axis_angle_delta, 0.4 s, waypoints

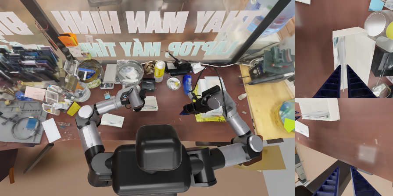R 279 -231 203, 1 52 -85, 0 -85 -52, 24. L 386 53 118, 13 0 -99, 99 -2 13, 14. Camera 58 11 1262, 31 -2 -95, -6 -100 0

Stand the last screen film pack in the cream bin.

right position: 0.0 0.1 0.1; rotation: 0.04 0.33 0.94 0.1
left position: -1.5 3.9 1.5; rotation: 0.48 -0.63 -0.61 0.3; gripper: 7.0
